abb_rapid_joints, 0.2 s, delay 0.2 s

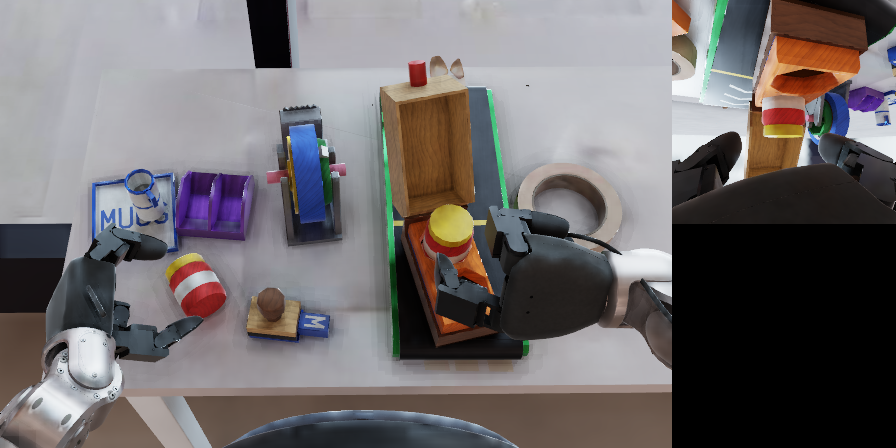R joints -41 -62 70 12 -92 11 -71, 306 -105 113, 75 44 -49, -51 86 0, 62, tips -14 38 129, -16 110 126, -47 34 57. L joints 1 51 -24 -15 -26 27 34, 290 169 61, 48 -79 -38, 87 49 9, 68, tips 32 38 121, 33 115 127, 51 33 44. Camera -14 10 694, 51 1 -86, 3 -100 0
T_ROB_R: MoveAbsJ [-40.8,-61.6,70.2,11.9,-91.5,11.4,-71.0], vmax, fine, tool0;
T_ROB_R: g_MoveTo 62.3;
T_ROB_R: Set_thumb [-14.5,38.2,128.8];
T_ROB_R: Set_index [-16.3,110.3,126.4];
T_ROB_R: Set_middle [-47.3,34.4,56.9];
T_ROB_L: MoveAbsJ [1.0,50.5,-23.6,-14.6,-25.5,26.9,34.3], vmax, fine, tool0;
T_ROB_L: g_MoveTo 67.6;
T_ROB_L: Set_thumb [31.7,37.6,121.1];
T_ROB_L: Set_index [33.3,115.4,127.3];
T_ROB_L: Set_middle [51.1,33.3,44.4];

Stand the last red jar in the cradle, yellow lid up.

T_ROB_R: MoveAbsJ [-40.2,-65.0,70.2,7.8,-90.4,11.1,-70.1], vmax, fine, tool0;
T_ROB_R: g_MoveTo 68.1;
T_ROB_R: Set_thumb [-14.4,38.6,128.8];
T_ROB_R: Set_index [-16.2,109.8,126.3];
T_ROB_L: MoveAbsJ [-5.8,49.8,-24.8,-16.6,-29.6,45.5,36.7], vmax, fine, tool0;
T_ROB_L: g_MoveTo 73.8;
T_ROB_L: Set_thumb [31.6,38.1,121.1];
T_ROB_L: Set_index [33.2,114.8,127.3];
